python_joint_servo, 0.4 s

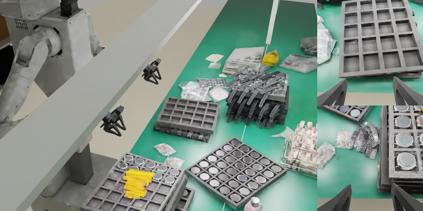R joints 11 -42 6 134 -79 -51 -56, 478 -273 244, 72 0 -70, 0 -100 0, 52. L joints -9 37 -8 -134 77 54 -60, 477 250 245, 72 1 -69, 0 -100 -1, 59. Torso joints -273. Base. Camera 1118 -1502 1337, -28 78 -56, 94 34 0
right.servo_j([0.188, -0.741, 0.107, 2.330, -1.383, -0.890, -0.974])
right.gripper.move(0.052)
left.servo_j([-0.155, 0.646, -0.147, -2.343, 1.348, 0.949, -1.040])
left.gripper.move(0.059)
torso.move(-0.273)
base.move(0.000, 0.000, 0.000)

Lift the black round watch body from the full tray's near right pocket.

right.gripper.move(0.053)
left.gripper.move(0.060)
base.move(0.017, 0.009, 0.000)
